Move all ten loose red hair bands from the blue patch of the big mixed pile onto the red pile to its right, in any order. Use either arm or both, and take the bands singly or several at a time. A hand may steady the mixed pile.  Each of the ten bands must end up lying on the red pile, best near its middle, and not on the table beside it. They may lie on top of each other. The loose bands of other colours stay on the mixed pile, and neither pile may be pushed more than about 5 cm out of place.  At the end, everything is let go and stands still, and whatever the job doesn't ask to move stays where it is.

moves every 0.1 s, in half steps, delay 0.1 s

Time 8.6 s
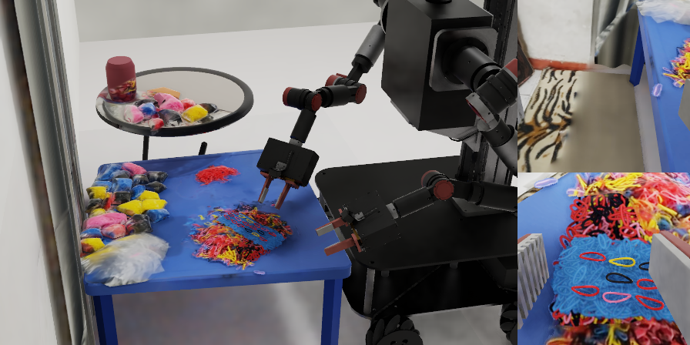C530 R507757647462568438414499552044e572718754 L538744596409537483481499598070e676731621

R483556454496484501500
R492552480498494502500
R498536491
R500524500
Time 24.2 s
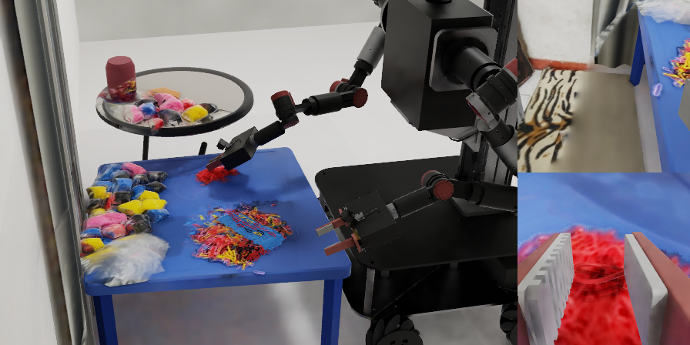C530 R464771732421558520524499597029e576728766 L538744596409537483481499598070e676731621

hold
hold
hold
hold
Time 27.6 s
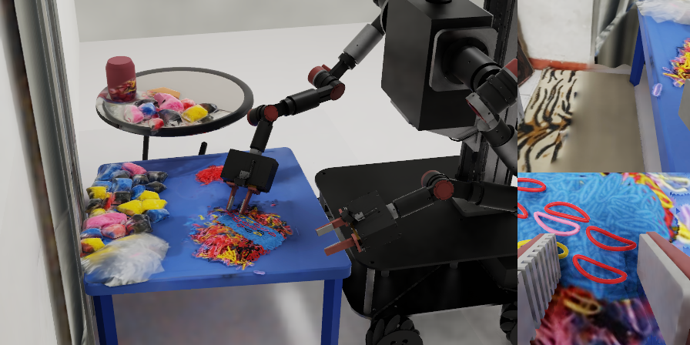C530 R485773673462566435414500551034e562725773 L538744596409537483481499598070e676731621

R500502498502546500500
R503502496502536502500
R503500496502518502484
R502500498502502502484
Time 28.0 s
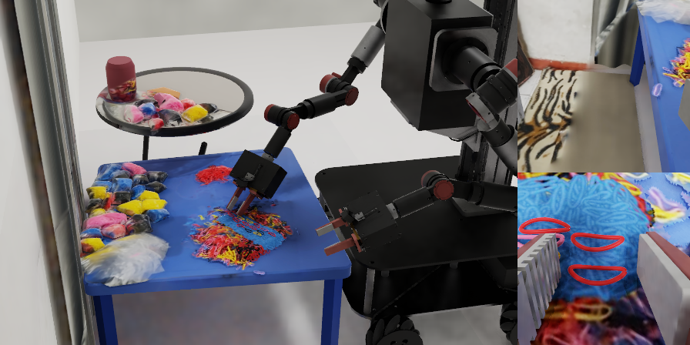C530 R485773672446566448430500572025e569727768 L538744596409537483481499598070e676731621

R500502502500500500493
hold
hold
hold
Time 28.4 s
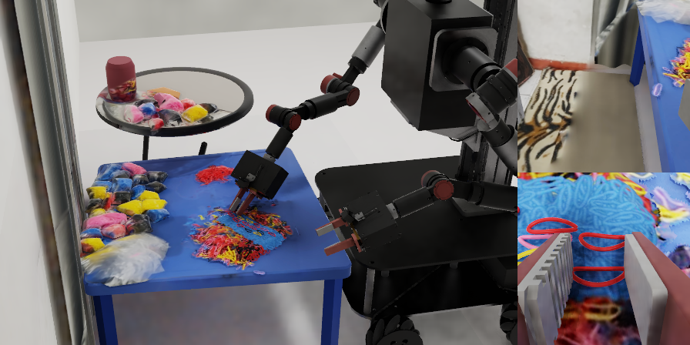C530 R485773672446566448430500572022e570727767 L538744596409537483481499598070e676731621

R500488502500502500506
R499476504
R491464533500518502500
R482454562498534502500
R476470587497540504500
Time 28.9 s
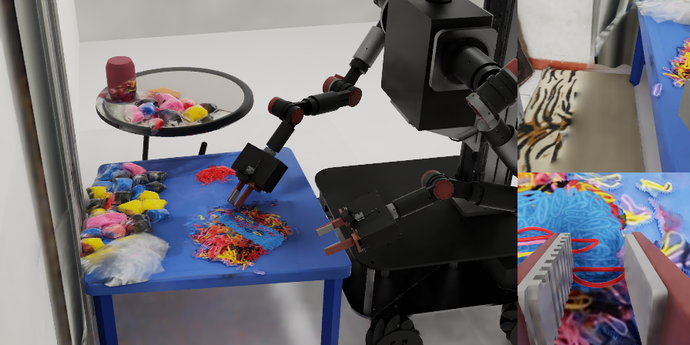C530 R483767680439566456441500581022e574728768 L538744596409537483481499598070e676731621

R474482601497542504500
R474494607499542504500
R473500607499544504500
R473502607501544504500
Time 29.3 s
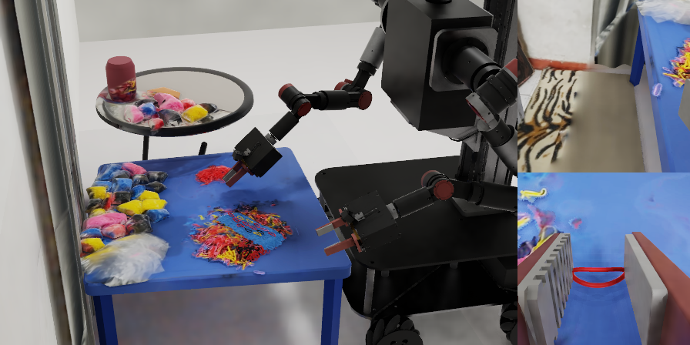C530 R477764703426563478471500596022e581731769 L538744596409537483481499598070e676731621

R473502607501544506500
R473510607501544506500
R473518605501544504500
R475524593501542504500
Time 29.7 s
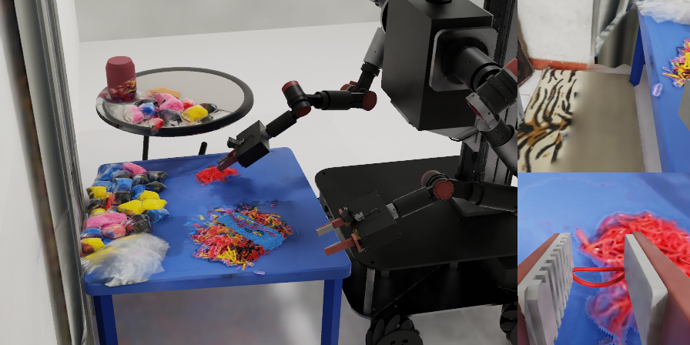C530 R471766727420560505506500600022e583732769 L538744596409537483481499598070e676731621

R480532580501538504500
R489522545502522502500
R495514515502508500500
R499508504500502500514
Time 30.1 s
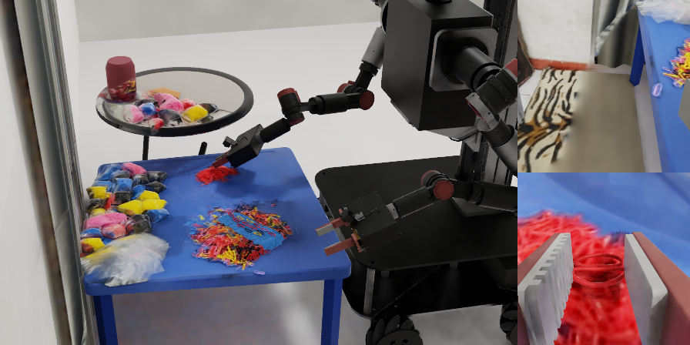C530 R468772738421558520524499597022e581731769 L538744596409537483481499598070e676731621

R500502500500500500508
hold
hold
hold
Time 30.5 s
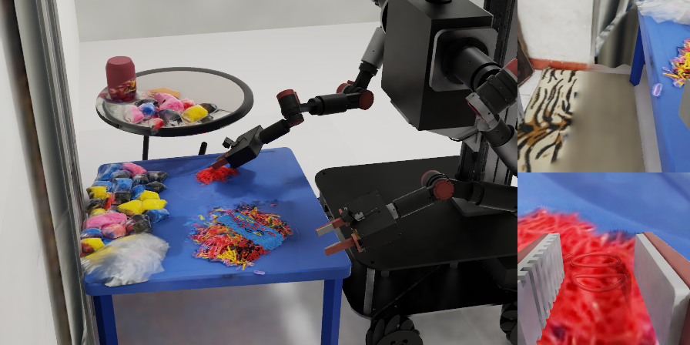C530 R468772738422559520524499597031e581731769 L538744596409537483481499598070e676731621

hold
R501490494500496500500
R502478488498492500500
R512466449498472498511
R524458413499454496511
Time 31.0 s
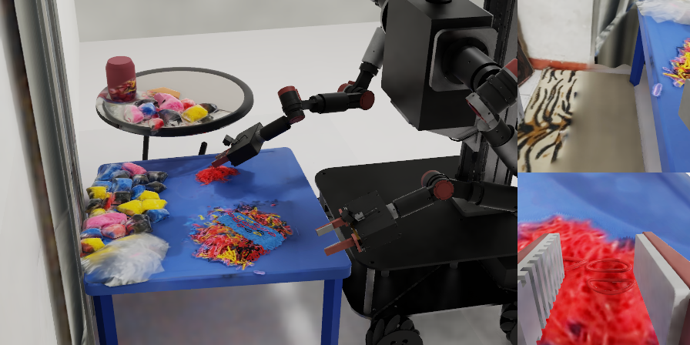C530 R469767732420559511513499599037e582731769 L538744596409537483481499598070e676731621

R530472390497448495505
R532486380499446496500
R533494376499444496500
R533498376499444496500
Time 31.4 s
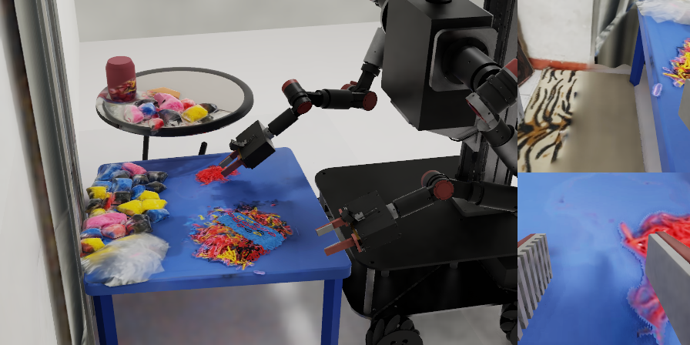C530 R476763706425562477471500596041e582732771 L538744596409537483481499598070e676731621

R533498376501446496500
R531498378501446496500
R533498376501444496500
R533496376501444496500
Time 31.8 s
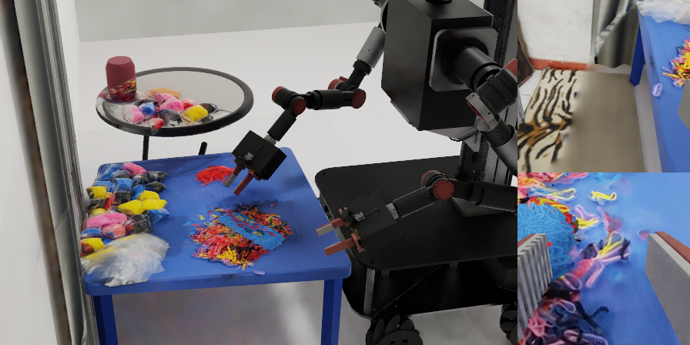C530 R484763679443565449433500574041e572728769 L538744596409537483481499598070e676731621

R529504384503446496500
R527510393502448498500
R515520434500468498500
R506528471498486498500
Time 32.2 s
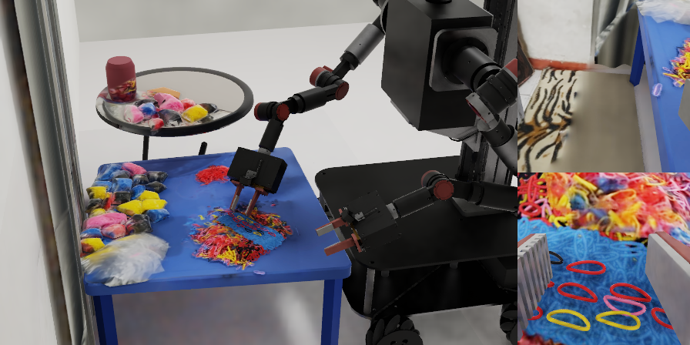C530 R489766659464567435412499548041e561720764 L538744596409537483481499598070e676731621

R504522489500494500500
R500512498
R500504498
hold
